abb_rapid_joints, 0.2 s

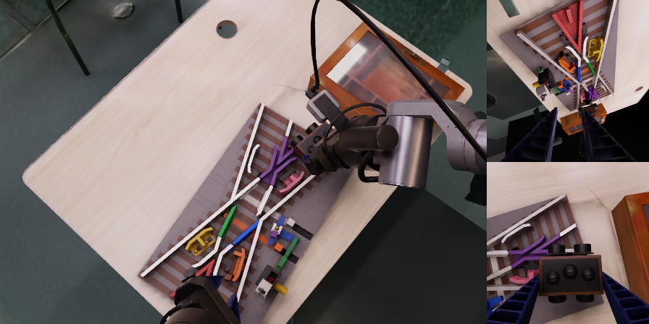R joints -65 -85 94 -101 -58 22 -44, 421 -366 88, 50 11 -86, 21 -98 -1, 80. L joints -64 34 -72 -134 36 83 -115, 258 -73 180, 32 -37 -87, 95 15 29, 33. Camera 169 -56 1024, 29 -16 -94, -48 -88 0
T_ROB_R: MoveAbsJ [-65.1,-84.9,93.6,-101.1,-57.9,22.5,-44.2], vmax, fine, tool0;
T_ROB_R: g_MoveTo 80.0;
T_ROB_L: MoveAbsJ [-64.5,33.8,-71.6,-134.3,35.8,83.5,-115.0], vmax, fine, tool0;
T_ROB_L: g_MoveTo 33.4;

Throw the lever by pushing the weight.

T_ROB_R: g_MoveTo 39.1;
T_ROB_L: MoveAbsJ [-67.7,38.6,-72.3,-137.6,36.8,83.1,-108.4], vmax, fine, tool0;
T_ROB_L: g_MoveTo 34.5;
